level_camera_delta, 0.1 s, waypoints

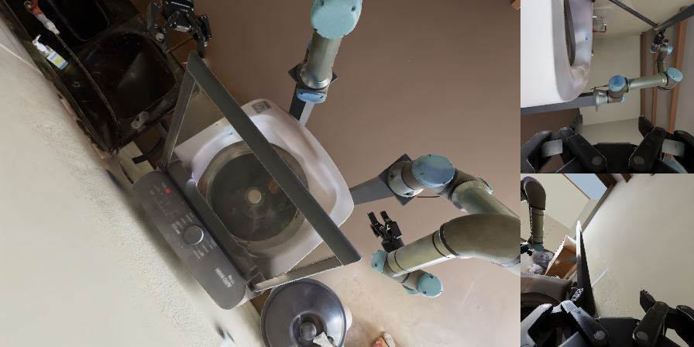R -179 624 400, 13 23 -97, -75 -61 -25, 88. L 453 1140 57, -43 -5 90, 13 -99 1, 88. Camera 1806, 0 98 18, 100 0 0

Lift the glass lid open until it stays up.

R491494494501501498500 L500500500500500500500
